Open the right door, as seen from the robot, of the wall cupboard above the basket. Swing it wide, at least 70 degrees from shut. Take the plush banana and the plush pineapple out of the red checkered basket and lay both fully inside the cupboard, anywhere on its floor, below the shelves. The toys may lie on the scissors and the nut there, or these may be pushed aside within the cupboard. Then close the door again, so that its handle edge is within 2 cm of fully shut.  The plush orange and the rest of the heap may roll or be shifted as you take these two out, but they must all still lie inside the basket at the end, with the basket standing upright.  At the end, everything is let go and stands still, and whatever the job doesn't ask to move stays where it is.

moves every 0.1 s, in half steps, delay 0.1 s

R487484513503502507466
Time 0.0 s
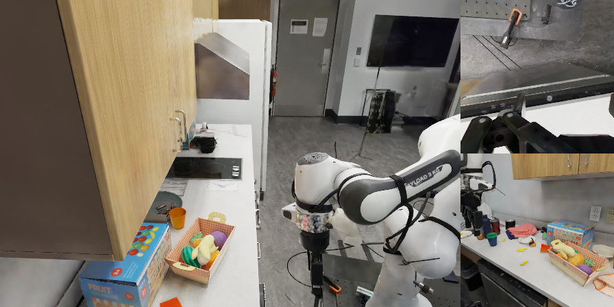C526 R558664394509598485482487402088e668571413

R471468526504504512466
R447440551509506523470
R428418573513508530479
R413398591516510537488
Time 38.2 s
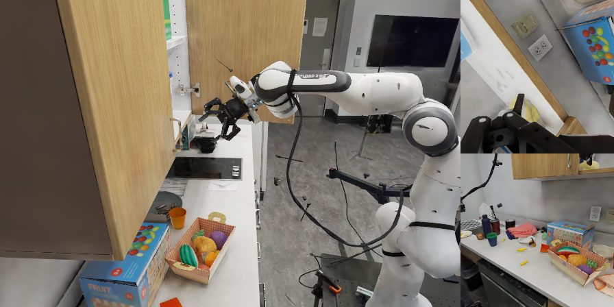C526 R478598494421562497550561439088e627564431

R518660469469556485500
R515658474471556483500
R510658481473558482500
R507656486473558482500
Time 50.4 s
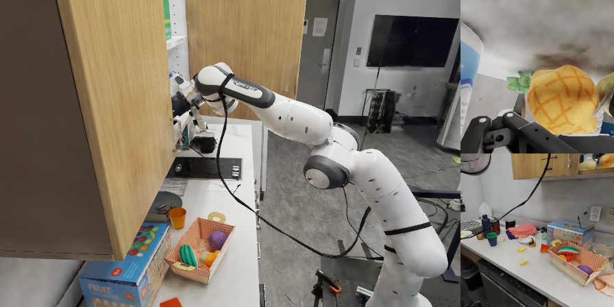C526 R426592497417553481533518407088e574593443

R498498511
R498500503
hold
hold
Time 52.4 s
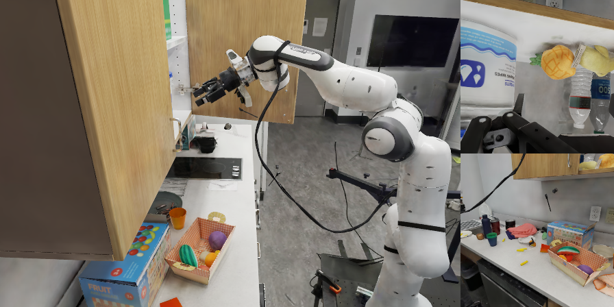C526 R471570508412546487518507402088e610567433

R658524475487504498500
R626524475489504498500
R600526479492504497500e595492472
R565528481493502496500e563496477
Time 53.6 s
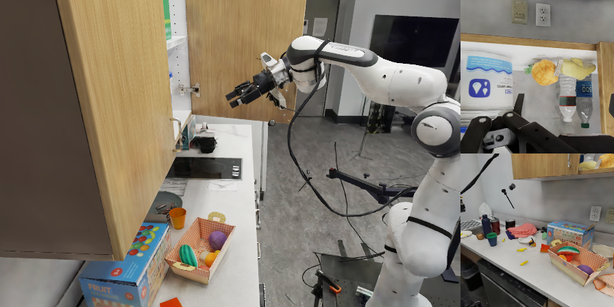C526 R497572506412546486516500401088e634563427

hold
hold
R498500503
R495500504
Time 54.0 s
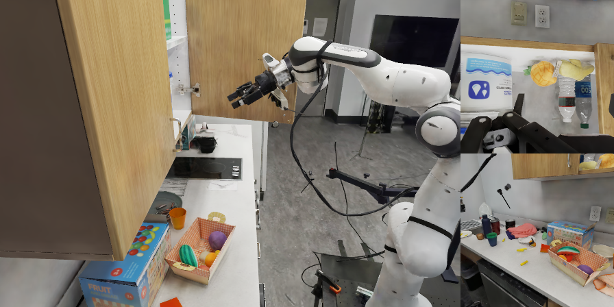C526 R499573505412546486515500401088e636563427

R495500504
R495500504
R495500504
R495500504
R495500504
R495500504
R498498503
R498496503
R499494502
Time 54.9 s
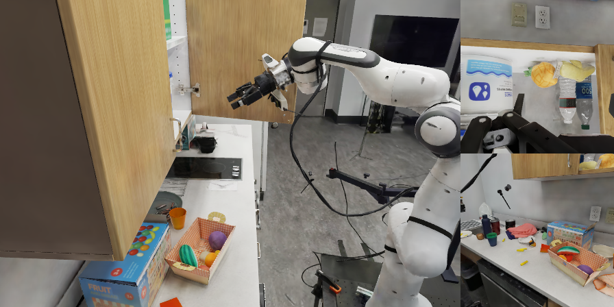C526 R498573505412546486515500401088e636563427

R499496502
hold
hold
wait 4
R525496502500500500460
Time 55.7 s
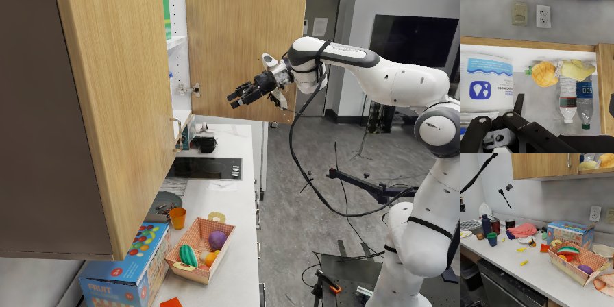C526 R498573505412546487515500401088e635563427

R551494502501500503460
R595488505499500504460
R636486501499498504460
R672486493498496506460
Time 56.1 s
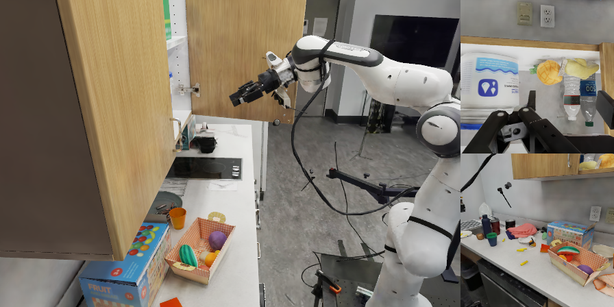C526 R503571509412545489513500401062e639563426

R691486487499494509460
R698488482499494509460
R697492481501494510461
R688496494501494510470
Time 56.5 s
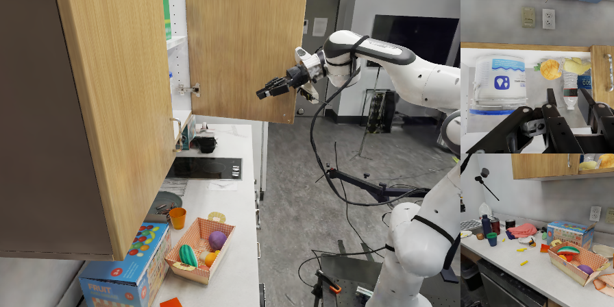C526 R530567513410543490511499401025e653565422

R678498510502492508479
R664500538503492507488
R649500565504492505500
R629496592503494502500
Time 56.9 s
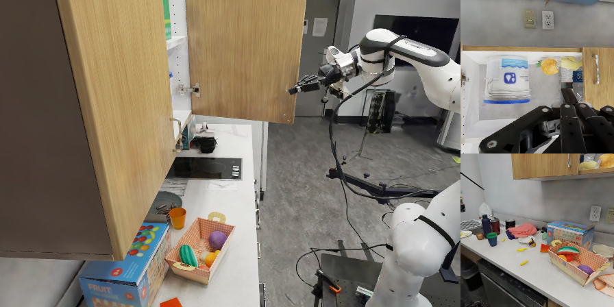C526 R558565518408538489511498401000e664569419

R612492614504494501500e470494586
R576490629506492499500e441490612
R545490628507492497500
R513486593508492496500
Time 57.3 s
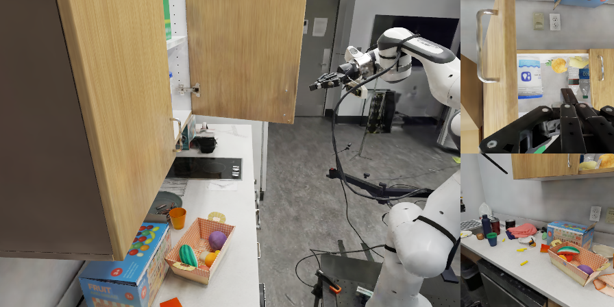C526 R578566536407536489511496401000e663569428

R491480583509494497500
R484476554509494497500
R484478571507494500500
R466482566505494503500
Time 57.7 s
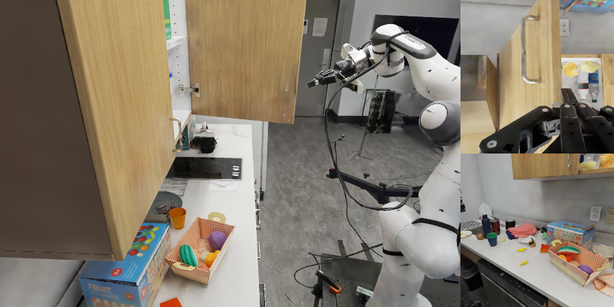C526 R579565550409539489511498401000e656570443

R449490567502494504500
R422494549498492506500
R405494535498494506500
R414494503497494508500
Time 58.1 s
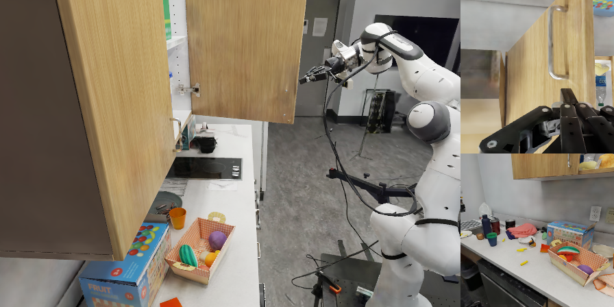C526 R571564558409541489512501401000e653573453

R432492477498496506500
R457494453
R470498437e498466430
R473506425e494458407
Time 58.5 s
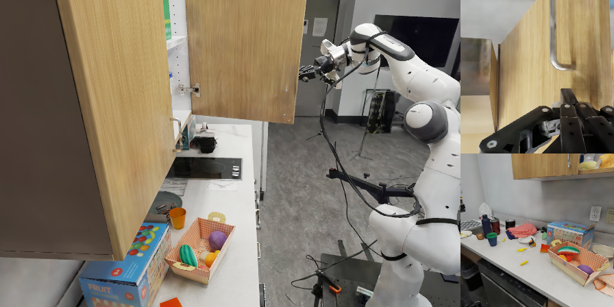C526 R561562555409539486515500401000e651573453

R468514414
R455522401
R445528394
R434530382
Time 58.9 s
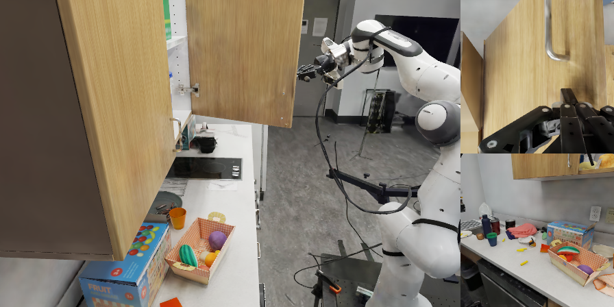C526 R557560543409539487514500401000e652569442

R425522370498496506500
R423514356499492509500
R423508348499488509500
R418506348499488509500
